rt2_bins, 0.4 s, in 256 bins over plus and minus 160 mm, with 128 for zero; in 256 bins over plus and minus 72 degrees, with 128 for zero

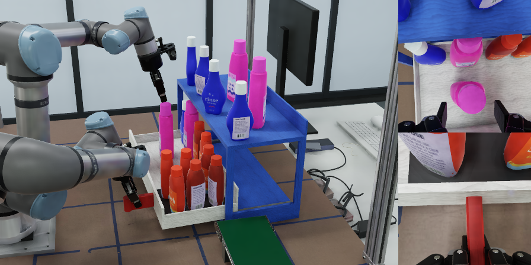R 388 357 66, 31 2 -95, 6 -100 0, 18. L 524 669 291, 26 0 -96, 0 -100 0, 60. Camera 269 -1102 1005, 19 88 -43, 98 -21 0

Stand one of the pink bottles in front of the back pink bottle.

0 128 128 128 128 128 128 255 134 127 101 128 128 128 92
